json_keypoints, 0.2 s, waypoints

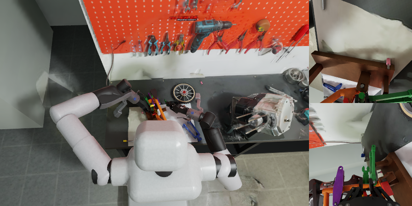R 414 -72 136, 55 78 -29, -26 -17 -95, 13. L 392 38 104, -11 -56 -82, 90 28 -32, 14. Camera -117 42 1152, 47 -3 -88, -5 -100 1
{"right": {"points": [348.0, -166.4, 171.6, 418.0, -69.5, 152.3, 409.4, -75.2, 120.7]}, "left": {"points": [405.6, 105.6, 201.7, 407.2, 42.5, 98.2, 376.6, 33.0, 109.0]}}

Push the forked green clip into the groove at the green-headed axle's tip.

{"right": {"points": [328.6, -156.5, 167.1, 394.9, -59.4, 141.3, 388.9, -62.3, 122.5]}, "left": {"points": [405.7, 105.6, 201.7, 401.0, 40.6, 100.4, 382.9, 35.0, 106.9]}}
